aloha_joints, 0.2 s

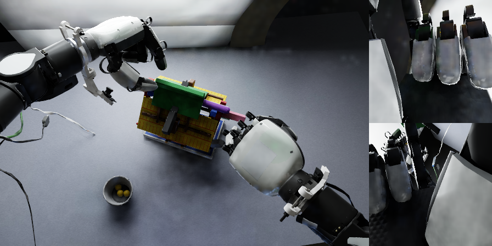R joints -28 -37 13 -123 -35 19, 337 -106 205, 38 1 -92, -70 -65 -30, 91, tips 17 135 79, 20 18 93, 23 74 8, 40 72 -2, 58 70 -13. L joints 16 -64 83 78 -25 -53, 497 76 221, -37 -85 -38, 91 -41 4, 30, tips 34 -99 70, 36 -48 77, 15 -76 6, 30 -74 -6, 46 -72 -18. Camera 166 40 744, 40 -2 -92, -6 -100 0
[0.282, -1.110, 1.449, 1.368, -0.432, -0.931, 0.30, 0.034, -0.099, 0.070, 0.036, -0.048, 0.077, 0.015, -0.076, 0.006, 0.030, -0.074, -0.006, 0.046, -0.072, -0.018, -0.482, -0.644, 0.220, -2.147, -0.612, 0.323, 0.95, 0.017, 0.135, 0.079, 0.020, 0.018, 0.093, 0.023, 0.074, 0.008, 0.040, 0.072, -0.002, 0.058, 0.070, -0.013]

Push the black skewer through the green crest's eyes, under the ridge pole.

[0.302, -1.112, 1.436, 1.361, -0.408, -0.963, 0.28, 0.034, -0.099, 0.070, 0.036, -0.048, 0.077, 0.015, -0.076, 0.006, 0.030, -0.074, -0.006, 0.046, -0.072, -0.018, -0.482, -0.644, 0.220, -2.147, -0.612, 0.323, 1.00, 0.017, 0.134, 0.080, 0.020, 0.019, 0.093, 0.023, 0.074, 0.008, 0.040, 0.072, -0.002, 0.058, 0.070, -0.013]
